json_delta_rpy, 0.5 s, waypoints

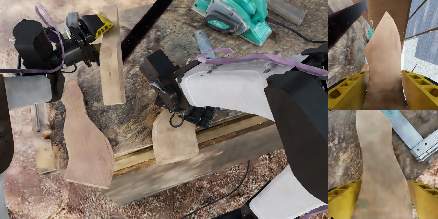R 312 -192 28, 32 -33 -89, -71 -71 1, 94. L 509 -48 146, 26 -97 0, 1 0 100, 62. Camera 29 -23 595, 45 -17 -87, -32 -95 1

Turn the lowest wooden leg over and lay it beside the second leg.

{"right": {"position": {"x": 0.5, "y": -1.6, "z": -0.4}, "rotation": {"roll": 0.7, "pitch": -0.4, "yaw": -0.9}, "grip": 1.00}, "left": {"position": {"x": 0.9, "y": 2.0, "z": -0.7}, "rotation": {"roll": 0.2, "pitch": 0.6, "yaw": -0.2}, "grip": 0.22}}
